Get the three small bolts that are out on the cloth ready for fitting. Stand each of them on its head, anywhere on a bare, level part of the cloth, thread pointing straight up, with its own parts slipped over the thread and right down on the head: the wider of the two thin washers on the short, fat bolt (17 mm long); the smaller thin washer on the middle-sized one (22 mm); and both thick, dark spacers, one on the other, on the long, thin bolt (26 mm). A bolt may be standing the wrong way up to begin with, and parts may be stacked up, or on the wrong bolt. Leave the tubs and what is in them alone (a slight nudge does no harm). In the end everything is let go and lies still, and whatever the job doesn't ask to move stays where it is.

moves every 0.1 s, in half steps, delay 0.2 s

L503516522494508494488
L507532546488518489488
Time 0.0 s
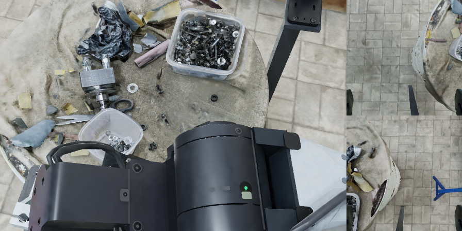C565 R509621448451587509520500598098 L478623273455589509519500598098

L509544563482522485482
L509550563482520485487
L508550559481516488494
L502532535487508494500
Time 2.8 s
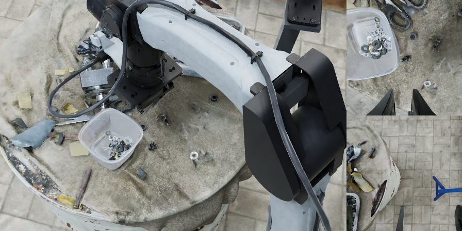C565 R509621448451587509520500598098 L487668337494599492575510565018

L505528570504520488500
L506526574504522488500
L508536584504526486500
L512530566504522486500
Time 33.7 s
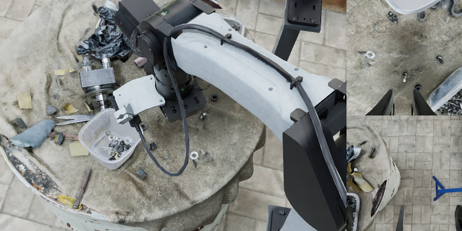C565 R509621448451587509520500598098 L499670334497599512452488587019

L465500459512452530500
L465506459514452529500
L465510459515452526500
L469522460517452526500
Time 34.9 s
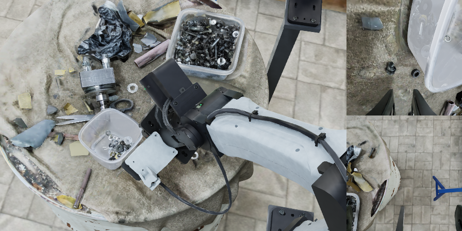C565 R509621448451587509520500598098 L492688328463590525426456551019

L490522482496492506500
L492522482495494504500
L492520482495494504500
L492518484495494504500
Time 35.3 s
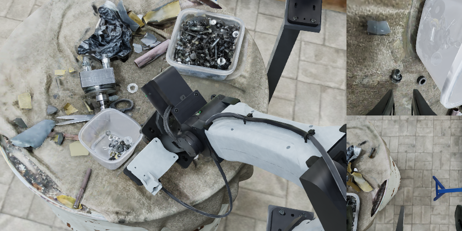C565 R509621448451587509520500598098 L491692328463590524425455549019

L492516484495494504500
L490510484495494504500
L490506484497496503500
L491502486498496505500
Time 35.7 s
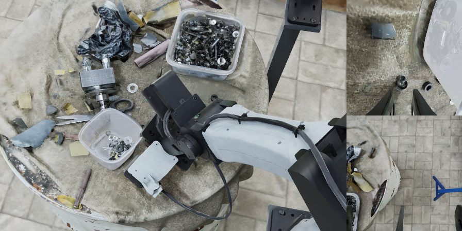C565 R509621448451587509520500598098 L492694327463590524425456549019

L491500486498496505500
L493500486497496503500
L491498486497496503500
L492498488498496505500
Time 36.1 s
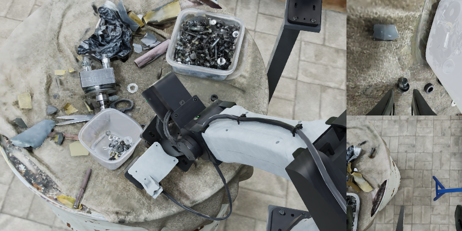C565 R509621448451587509520500598098 L491695327463590524425456549019

L495498491
L496498495
L496494499
L496494501
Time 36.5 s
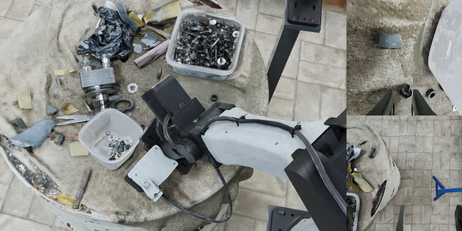C565 R509621448451587509520500598098 L491695325461590521424456549019

L498494501
L499494503
L499494503
L499494503
L499496503
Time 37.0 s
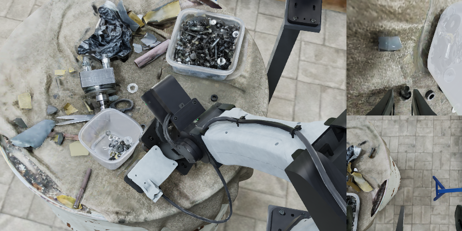C565 R509621448451587509520500598098 L491695325461589521425455548019

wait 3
L490494514503494501500
L481490524506488504500
L475488532506482504500
L477490531506484504500
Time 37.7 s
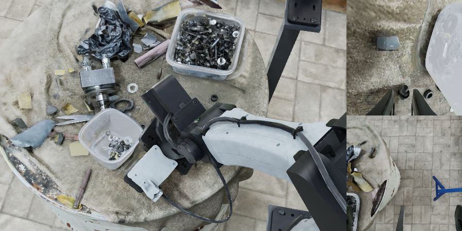C565 R509621448451587509520500598098 L490694325460589521424454547019

L488502521503490501500
L497510510
L500516506499498496500
L505522502496498495500
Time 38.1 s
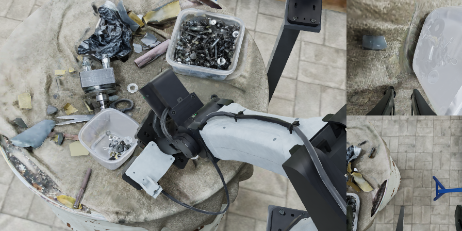C565 R509621448451587509520500598098 L487693327456587521423451541019

L508528497496498493500
L509528495496498493500
L510530492494498494500
L513528494493500492500
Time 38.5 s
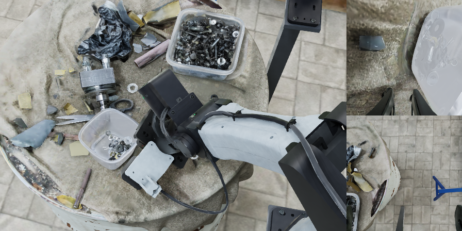C565 R509621448451587509520500598098 L487694328456587521423451541019

L513526494493500492500
L511522496496500493500
L511522496496500493500
L511522496496500493500
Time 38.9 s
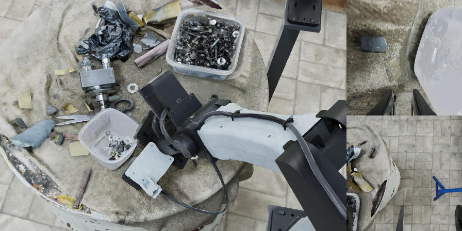C565 R509621448451587509520500598098 L487695327457588520423452541019

L511522496496500493500
L511518496496500495500
L508512497
L504506499
L503504501
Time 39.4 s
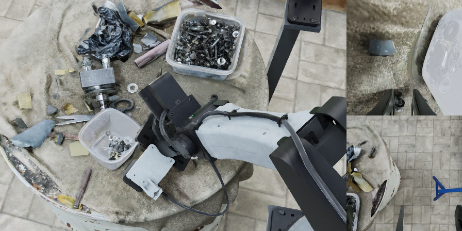C565 R509621448451587509520500598098 L488697326458589519421454542019

L503504501
L503504501
L503504501
L503504501
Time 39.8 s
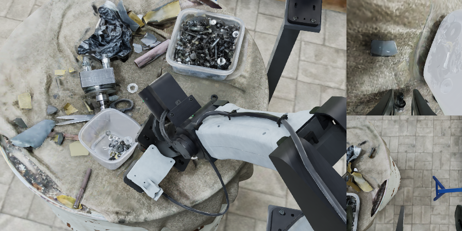C565 R509621448451587509520500598098 L488697326458589519421454541019

L502504499
L502504499
L502504499
L502504499
L502502499
L503502497
L501504497
L502506499
L501506497
L503506497
L503506497
L503506497
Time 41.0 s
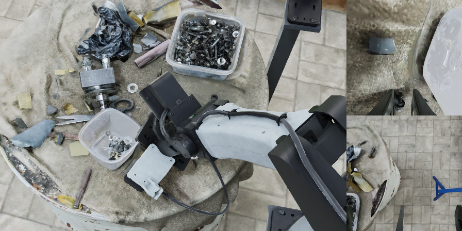C565 R509621448451587509520500598098 L488697327458589519421454541019

L503506497
L502506495
L502506495
L502506495
L502506495
L502506495
L502506495
L502506495
L502506495
L502506495499500498487
L502506495499500498487
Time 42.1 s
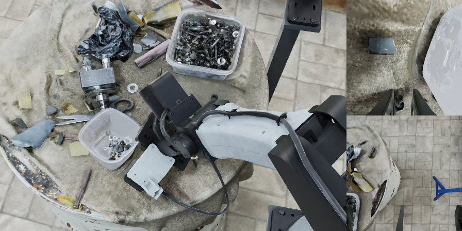C565 R509621448451587509520500598098 L488697327458589519422454541019

L503500497
hold
hold
hold
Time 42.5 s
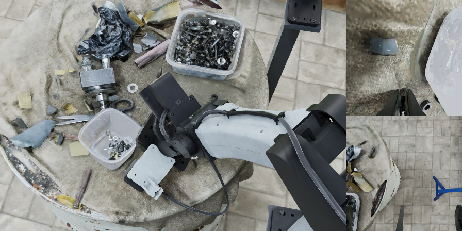C565 R509621448451587509520500598098 L488698327459589519421455542007

L496474508503500501500
L490450520506500506500
L495436527502508512500
L498424537497516522500
L491418548492524532500
L481412555491528541500
L475414555487530543500
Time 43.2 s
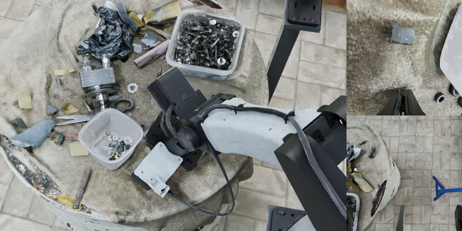C565 R509621448451587509520500598098 L494696327461591514424459551007

L475418551483530544500
L471422552481532543500
L473430551476532542500
L475440549474530541500
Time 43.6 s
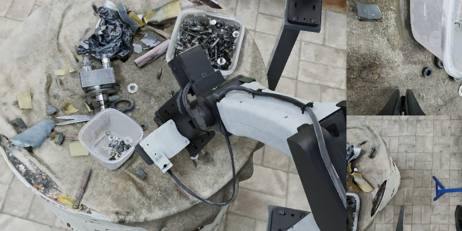C565 R509621448451587509520500598098 L495691333450586512441456567007

L476446548471530539500
L474450547471528538500
L473450550470528536500
L474452547468528536500
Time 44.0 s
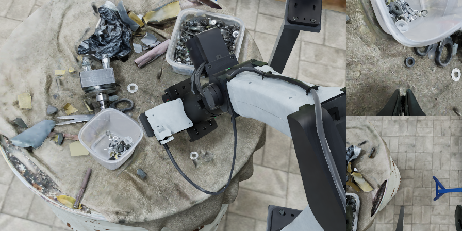C565 R509621448451587509520500598098 L495689338441580508459462583007

L476454546468528536500
L476458546467528534500
L476462546466528535500
L476466546465526533500
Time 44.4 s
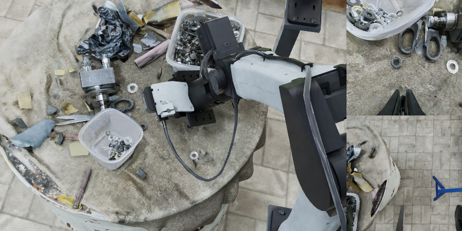C565 R509621448451587509520500598098 L494689342432574502476476594007

L476472546465526533500
L477478538477520527500
L482480527486512522500
L485480518493506517500
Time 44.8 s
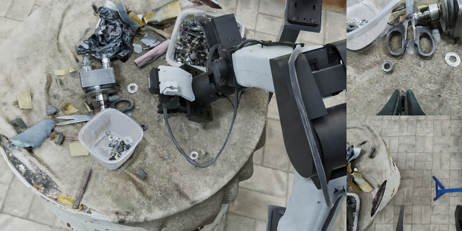C565 R509621448451587509520500598098 L493692345425566497491494599007

L487482517498504513500
L489484517500504513500
L491488511499504511500
L494492506497504510500
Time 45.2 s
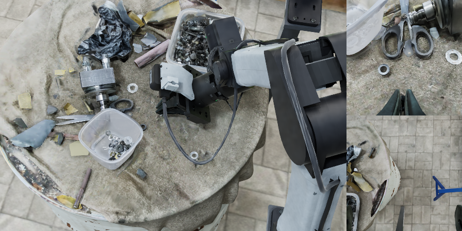C565 R509621448451587509520500598098 L492693346423564497494498600007

L495494504495502510500
L494490506497502510500
L492486509501502508500
L491480510503502508500
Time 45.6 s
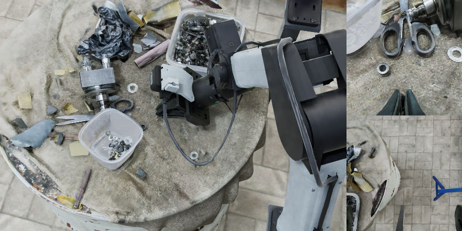C565 R509621448451587509520500598098 L492695345423563495495501600007

L492480509503502508500
L492480509503500508500
L492482509503500508500
L492482509503500508500
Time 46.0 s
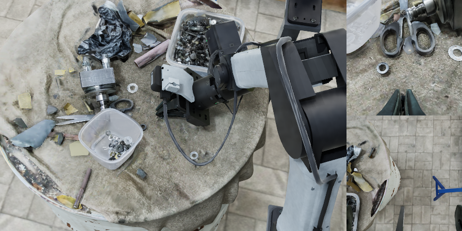C565 R509621448451587509520500598098 L492695345422563496495501600007

L494484508502500506500
L496486508
L497488510
L497488510
